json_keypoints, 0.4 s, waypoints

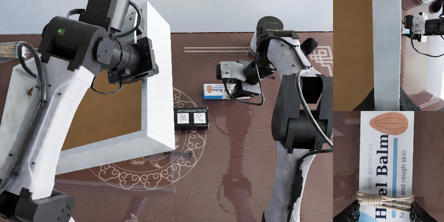R 443 -206 25, 0 42 -91, 100 -4 -1, 40. L 353 27 306, 29 -47 -83, -3 -87 49, 15. Camera -4 -1 860, 42 0 -91, -5 -100 -2
{"right": {"points": [442.6, -256.5, 134.1, 413.0, -204.8, 25.6, 473.2, -207.3, 24.7]}, "left": {"points": [318.7, 83.4, 406.4, 352.4, 11.4, 314.8, 353.4, 41.7, 297.9]}}

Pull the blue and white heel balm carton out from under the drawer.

{"right": {"points": [442.1, -262.5, 128.9, 414.8, -211.2, 20.3, 470.1, -213.1, 19.6]}, "left": {"points": [321.5, 82.1, 408.1, 357.7, 16.1, 314.2, 358.3, 33.5, 304.3]}}
